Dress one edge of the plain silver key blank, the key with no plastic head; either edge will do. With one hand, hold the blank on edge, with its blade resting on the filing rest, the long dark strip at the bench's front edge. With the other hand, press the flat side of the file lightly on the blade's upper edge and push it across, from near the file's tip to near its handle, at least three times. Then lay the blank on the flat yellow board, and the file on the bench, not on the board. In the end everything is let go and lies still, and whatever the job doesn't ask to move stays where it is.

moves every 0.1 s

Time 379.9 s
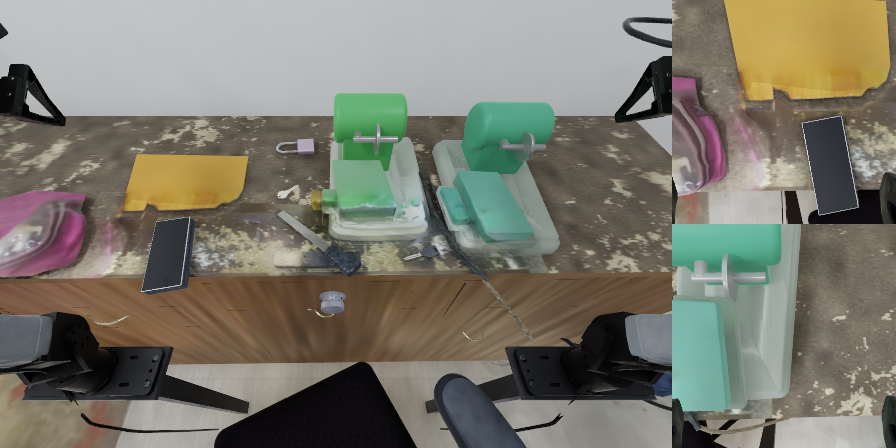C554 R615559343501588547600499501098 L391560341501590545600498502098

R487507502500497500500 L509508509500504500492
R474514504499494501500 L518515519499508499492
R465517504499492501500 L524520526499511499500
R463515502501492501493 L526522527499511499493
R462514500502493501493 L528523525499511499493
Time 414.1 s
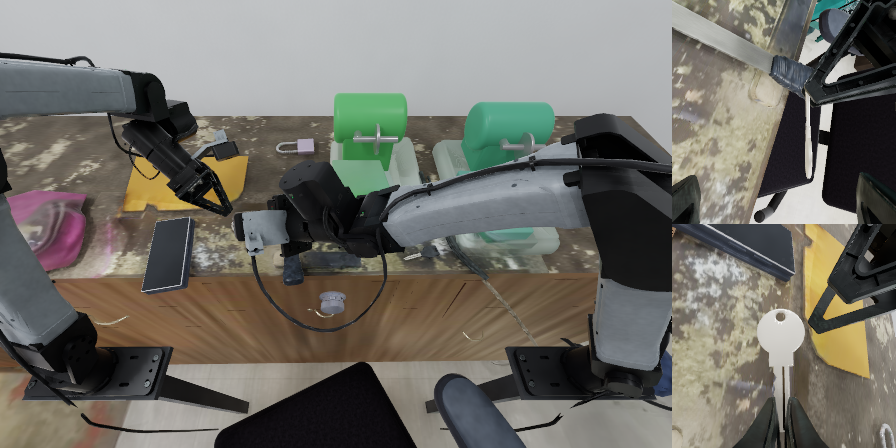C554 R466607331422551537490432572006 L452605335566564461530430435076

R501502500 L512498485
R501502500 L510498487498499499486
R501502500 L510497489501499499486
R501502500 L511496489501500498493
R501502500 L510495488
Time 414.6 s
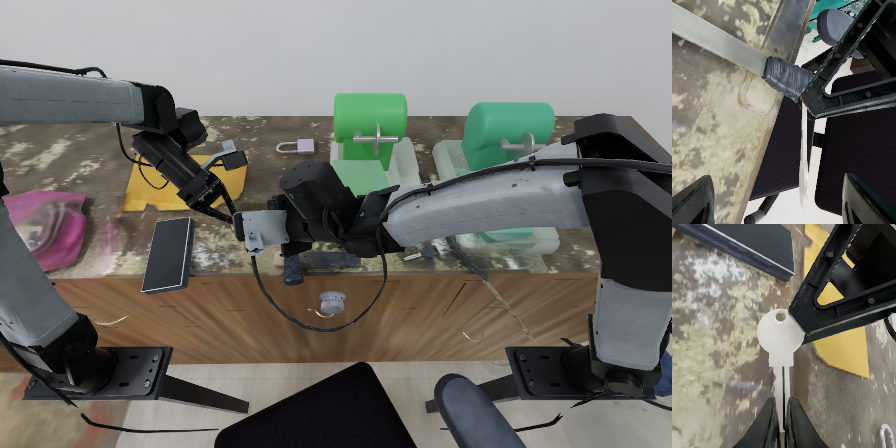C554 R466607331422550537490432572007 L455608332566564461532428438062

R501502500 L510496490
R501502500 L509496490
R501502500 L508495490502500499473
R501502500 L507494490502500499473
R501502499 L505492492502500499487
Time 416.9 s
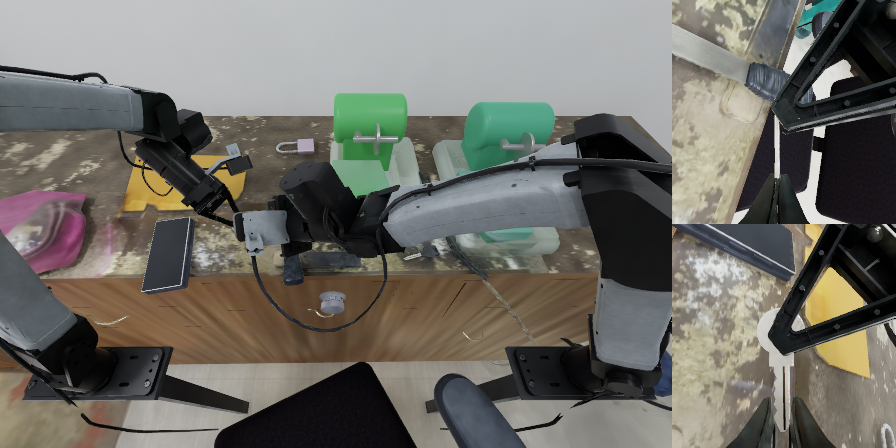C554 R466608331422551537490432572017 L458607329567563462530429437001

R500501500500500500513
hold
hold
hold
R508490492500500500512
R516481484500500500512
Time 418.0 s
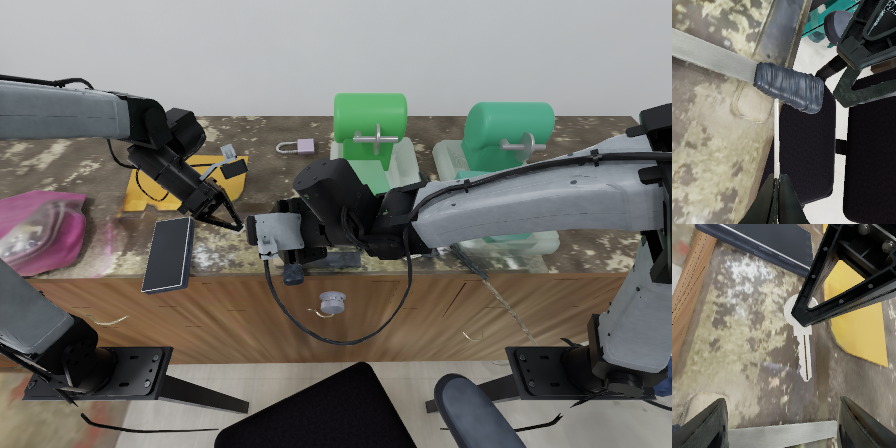C554 R473606323424557530487441580057 L457608328568567470527440425001

R508512479474497500518 L484512496524508504499
R508508480474497501513 L483514496524508504499
R509506481473497501519 L483514497524508505499
R509505480473497501513 L484514498524508505499
R508503480473497501518 L484514498524508505499
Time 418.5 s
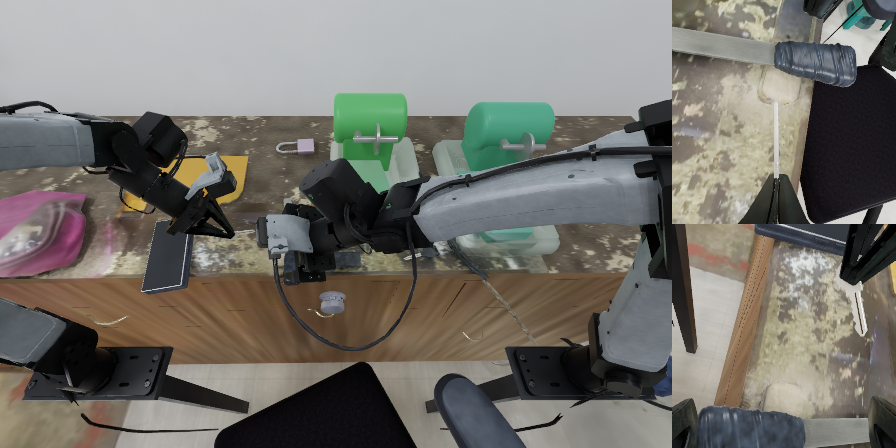C554 R476611317425565509484468593088 L452612327565575489519469407001

R509503480473497501513 L484514498524508505499
R506500484480497501506 L487511499516506504499
R506501492485498500500 L490509500512504504499
R506503497489499500500 L492509501509503504499
R506504502491500500500 L492508501508502504499
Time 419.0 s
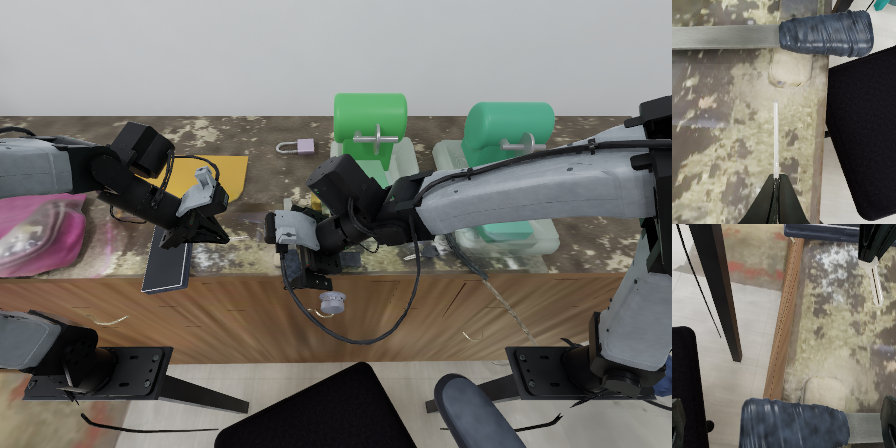C554 R478612314425566496483487598097 L450614325564577500513489401001

R505506503492501499500 L493507501508502504499
R506509502492501498500 L493507501507502503499
R506511502492501498500 L493507501507502503499
R506512503492500497500 L493507501507502503499
R505513501493500497500 L494506502505501503499
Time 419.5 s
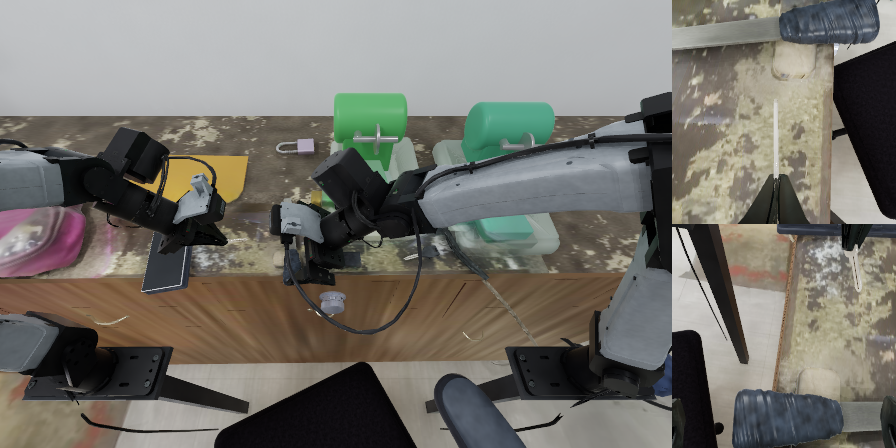C554 R480613316425565494485492599097 L449615325563577505510498401001

R503512499494500498500 L495505502503500503499
R501511498495499498500 L496505503501500503499
R501511498496499498500 L496504502
R501511499496499498500 L496504502
R501511499496499498500 L497504502
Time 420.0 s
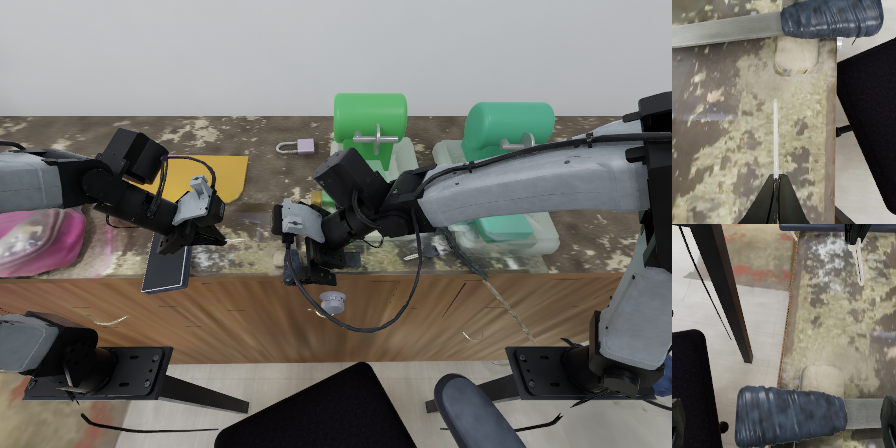C554 R480614315425566492485494599097 L448615325562578506510500400001

R501509500497500498500 L497503501
R500504500 L498503501
L499502501
L499502500
hold
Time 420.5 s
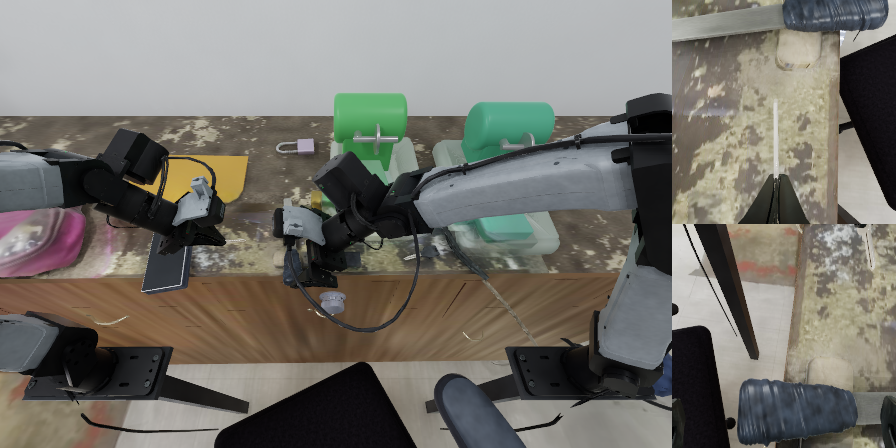C554 R481616315426567491485497599097 L447616326561579507510501400001

R499499501
R499498501
R499498501
R499498501
R499498501
R499498501
R499498501
R494507506498501497500
R491514509496502493500
R491517509496502493500
R496517505498502495500
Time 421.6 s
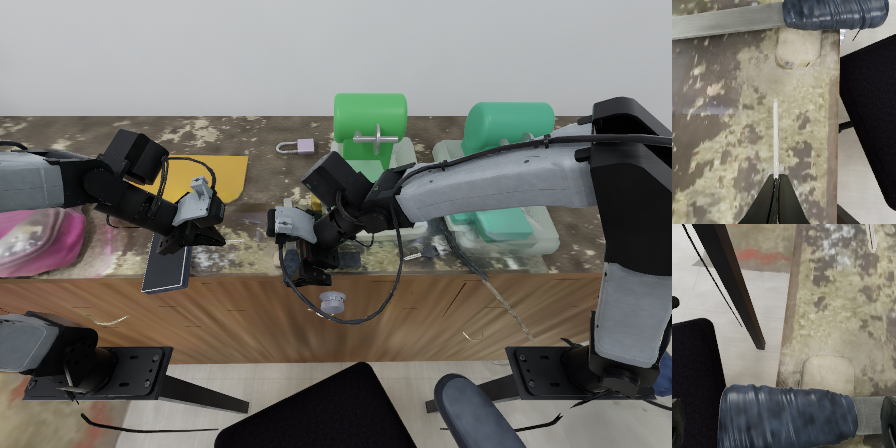C554 R479620317430571489485501599097 L447616326561579506510500401001

R499514502
R500513501
R500513501
R503515500
R504517499
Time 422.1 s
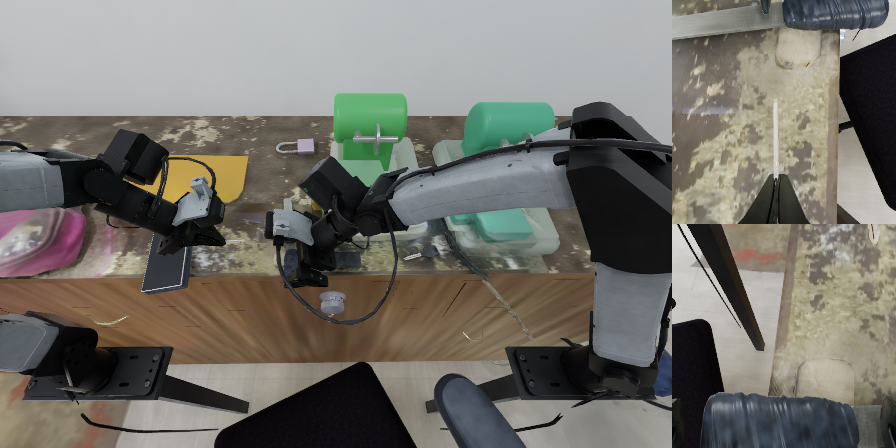C554 R477623318430571489486502599097 L447616326561579506510500401001

R506519497500501497500
R508521497499501496500
R509520496499501496500
R508518496500501496500
R508515496500501496500
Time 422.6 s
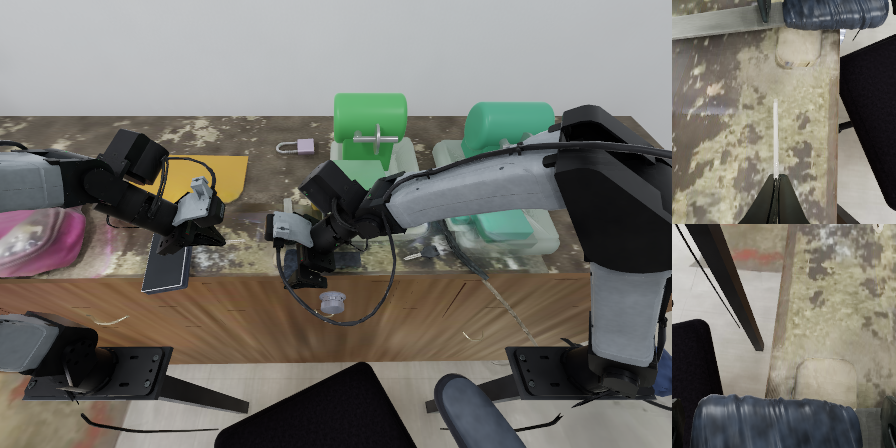C554 R477624318430571489486502599097 L447616326561579506510500401001

R508514496500501497500
R508514496500501497500
R508514496500501496500
R506510498500500497500
R507510499500501497500
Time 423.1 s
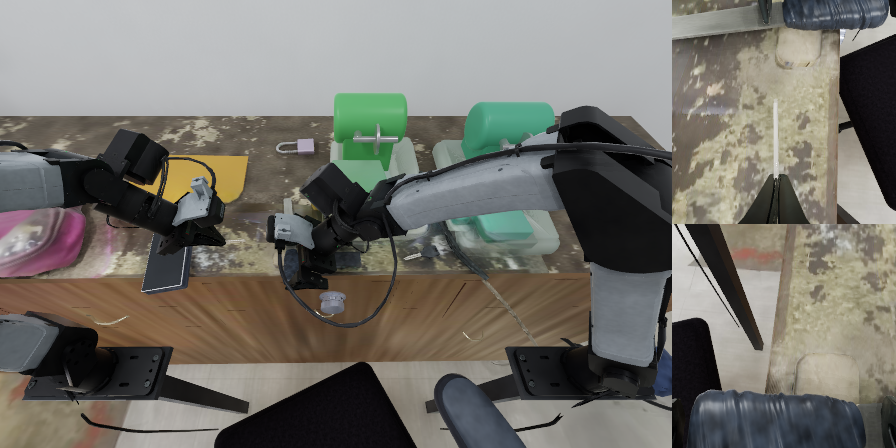C554 R477626318430571490487502599097 L447616326561579506510500401001

R506510498499500497500
R506509498499500497500
R506509497499500497500
R505509498
R505508498
R505508498
R505508498
R504507498
R504507498
R504507498
R504507498
R504507498
R504507498
R504507498
R504507498
R504507498
R504507498
R504507498499500498462
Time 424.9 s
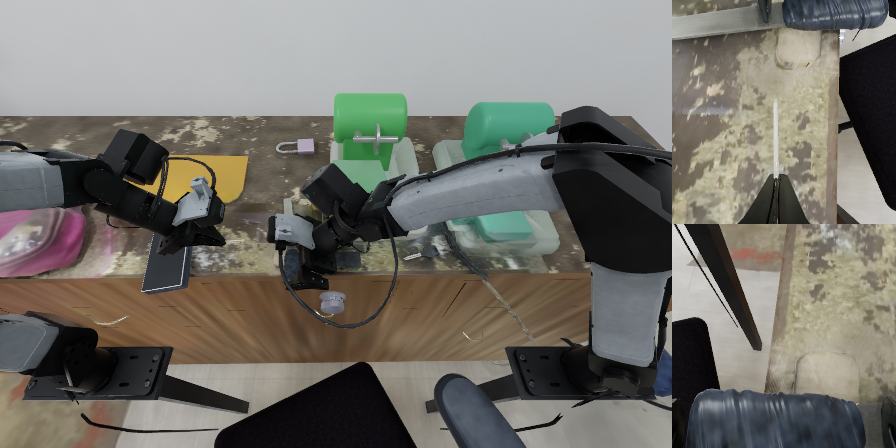C554 R478626318430570490486500599088 L447616326561579506510500401001

R504507498499500498462
R504508497498500497482
R504508498498501497484
R504508498498501497484
R504508498498501497484
R502500498499501499490
R500491498500501501490
R499479499501501503490 L514502506502496499499
R498468499502501506490 L528505512503493498499
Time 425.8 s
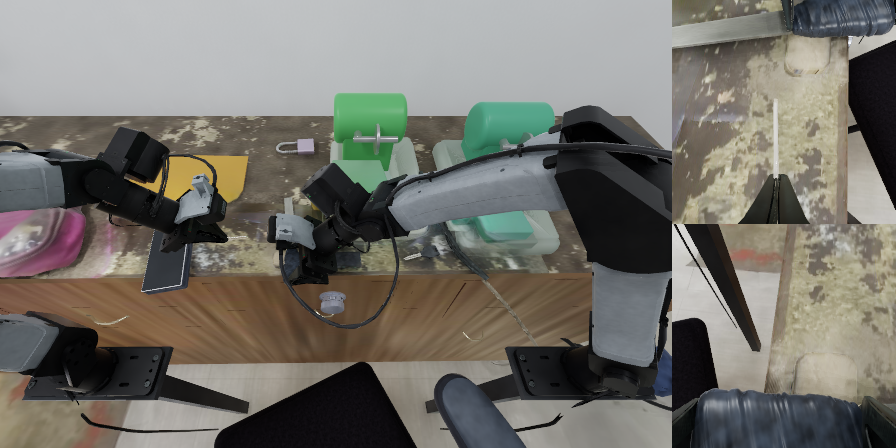C554 R478625318430570490486500599077 L450615328563577511510505401001

R497466500502501506490 L525508508500492499499
R493453501504500509490 L520520494493493503499
R490441503505500512490 L520526488492496505499
R489442488505501512490 L514524487493498505499
R487445473506501511490 L503519490494497505499
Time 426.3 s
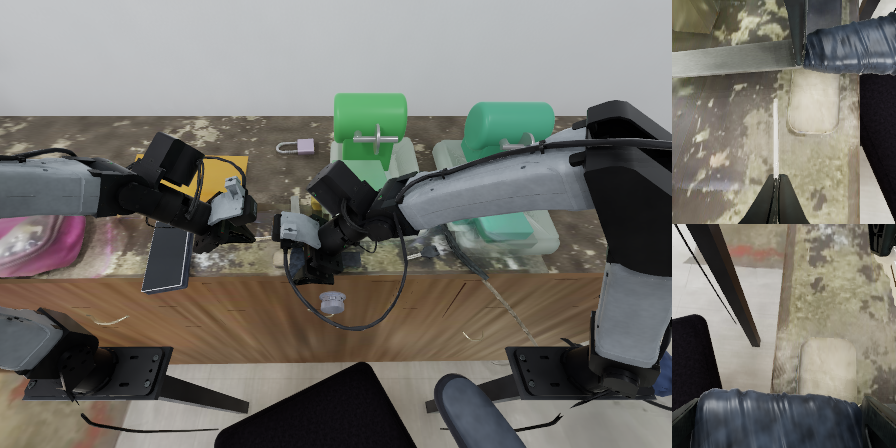C554 R481623316431572493489500599077 L461619329563577509512503401001

R485451460505500510490 L496512495497496504499
R484455466504500510490 L496510495498497503499
R486456469504502510490 L497510495498498503499
R487456470504503511490 L497510495498498503499
R487455462504503511490 L497510494498499503499
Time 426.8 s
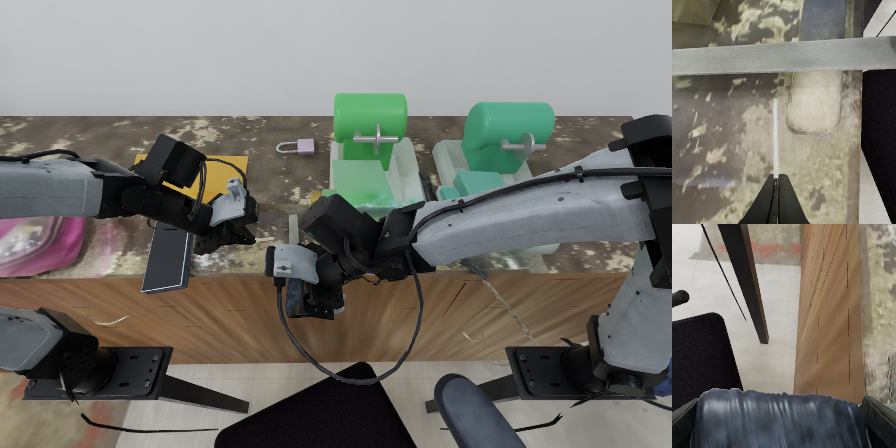C554 R481622300432573494489498599077 L461620328562578510514501401001

R487456459504502511490 L497508495
R488457460504503512490 L498505497
R489458464503503512490 L499502499
R489459476503503512490
R488463482502503512490
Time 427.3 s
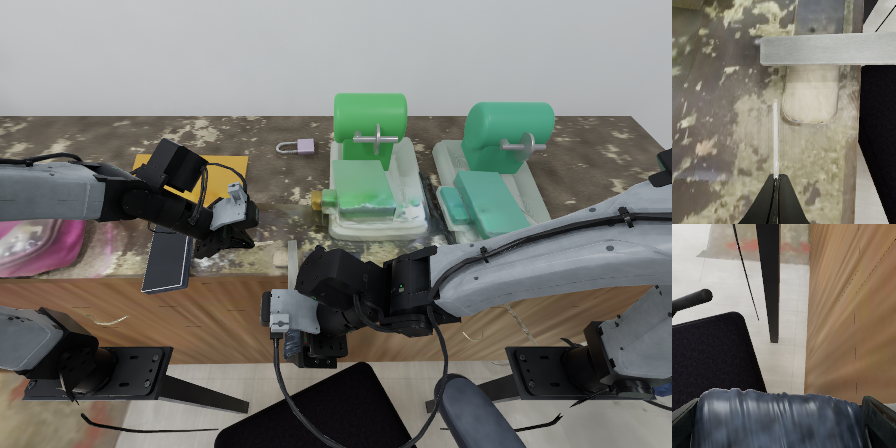C554 R482622284432573496490496599077 L460621327560579509514501401001

R487465485502502513490
R487468484502501512490
R487467484501500512490
R486465487501500512490
R486466489501499512490
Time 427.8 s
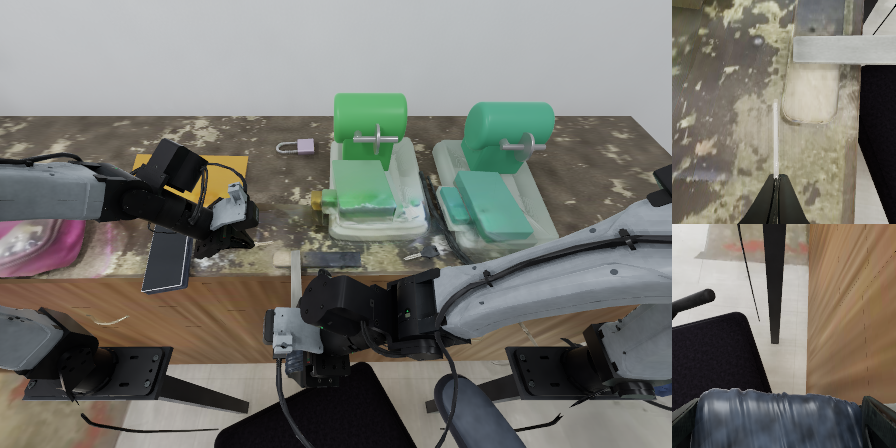C554 R483625278431573497491496600077 L460621327560579509514501401001

R486465489501499512490
R486466489501499511490
R485466489501499511490
R485466488500499511490
R485466491500499511490
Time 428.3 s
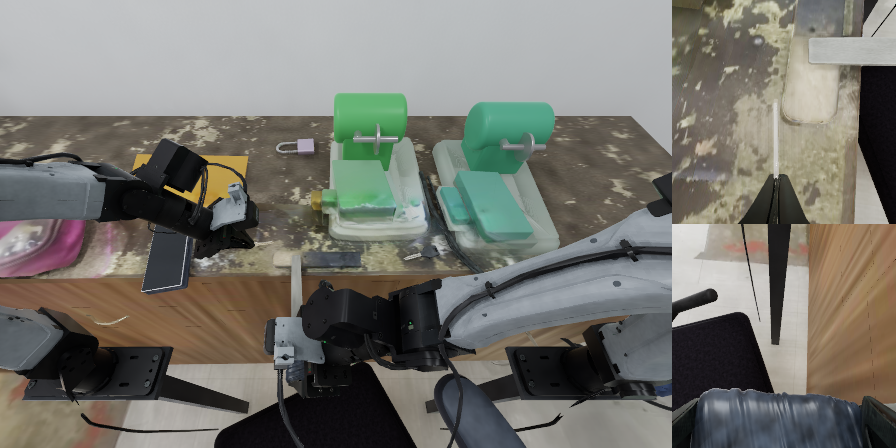C554 R483625276431572498491495599077 L460621327560579509514501401001

R485466493500499511490
R485466494500499511490
R485465494500498511490
R485465494500498510490
R485465494500498510490
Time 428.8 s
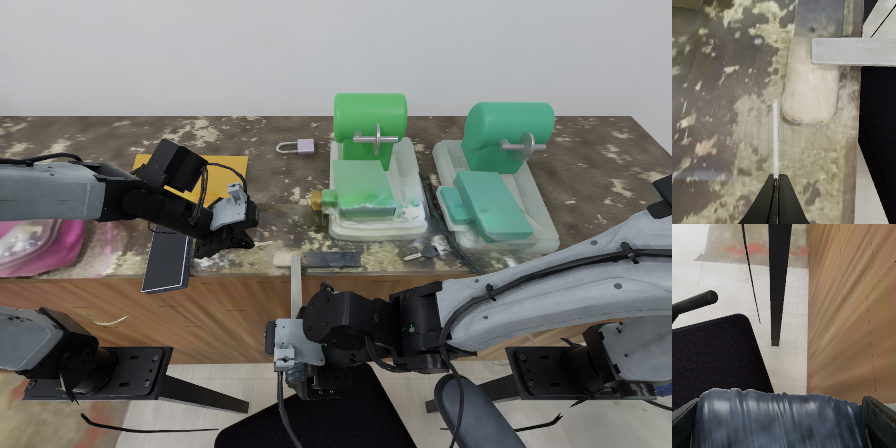C554 R483625275430572498491494599077 L460621327560579509514501401001

R486466495500499510490
R487471497500499509490
R490480499500499506490
R492489500500499503490
R495494500
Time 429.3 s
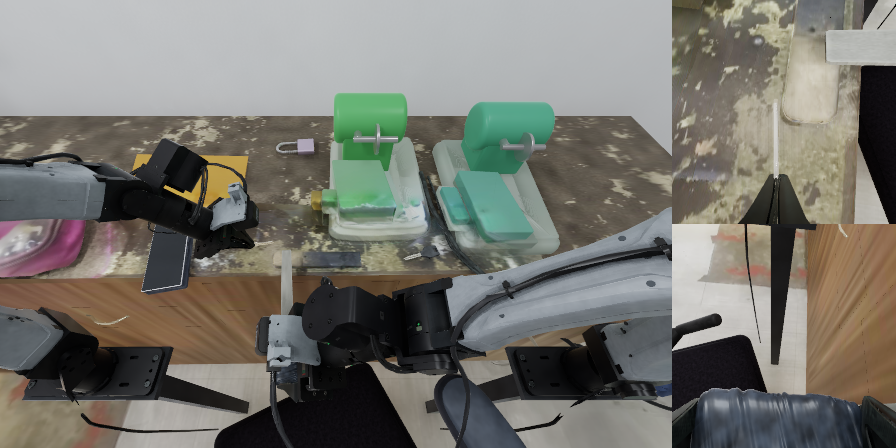C554 R480617274425566498491494599077 L460621327560579509514501401001

R497497500
hold
hold
R496501499 L506506495497501501499
R493503498 L510511490495502503499
R492505497 L513512489494502504499
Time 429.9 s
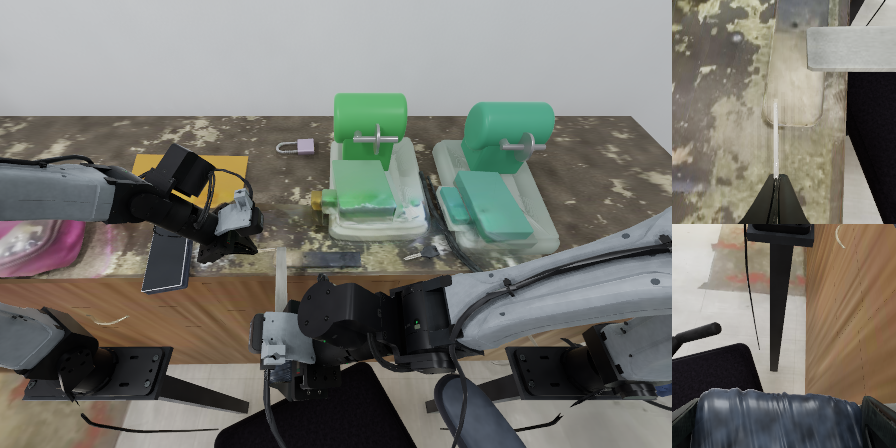C554 R478615274423564498491493599077 L462624324559581504511497401001

R494511496 L511509493495501503499
R496516496500500497490 L509505498496499503499
R498520497500501496490 L507500503
R498522500500501495490 L505500506
R497521502500501496490 L502503507501498502499
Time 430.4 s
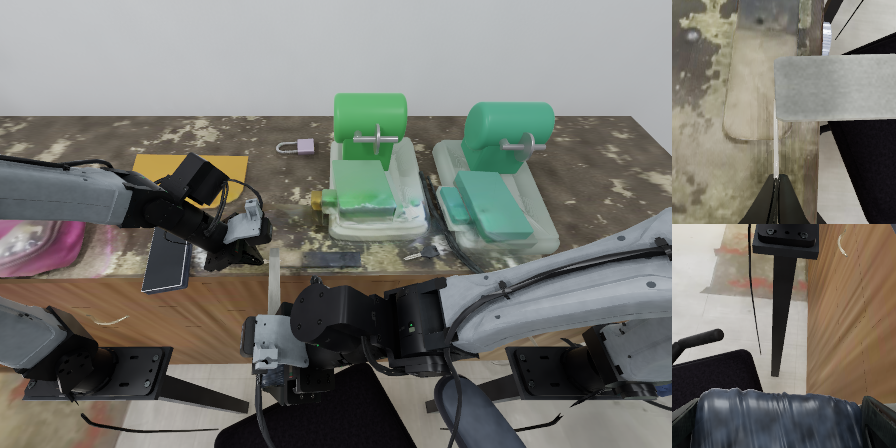C554 R476614273422563497491493599077 L464627321558582498509491401001

R496521504500501496490 L500506507501498503499
R496522505500501496490 L498508506501497504499
R496522506500501496490 L496511505500497505499
R497521507500501496490 L495511504500497506499
R499519506500501497490 L494510503500497506499
